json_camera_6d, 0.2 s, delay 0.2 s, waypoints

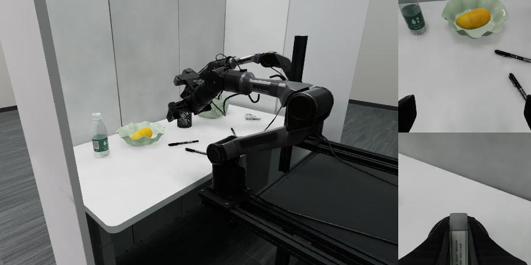R -81 -192 1380, -70 53 47, 33 -34 88, 15. L -54 -61 889, -50 37 78, 77 -23 60, 99. Camera 490, 0 -93 -36
{"right": {"position": [-0.081, -0.192, 1.380], "rotation": [-0.632, -0.772, -0.066, 0.328, -0.344, 0.880], "gripper": 0.015}, "left": {"position": [-0.054, -0.061, 0.889], "rotation": [-0.408, -0.897, 0.171, 0.767, -0.235, 0.597], "gripper": 0.099}}

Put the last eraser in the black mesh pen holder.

{"right": {"position": [-0.091, -0.157, 1.396], "rotation": [-0.590, -0.802, -0.094, 0.324, -0.342, 0.882], "gripper": 0.000}, "left": {"position": [-0.055, -0.061, 0.888], "rotation": [-0.412, -0.896, 0.168, 0.764, -0.239, 0.599], "gripper": 0.099}}
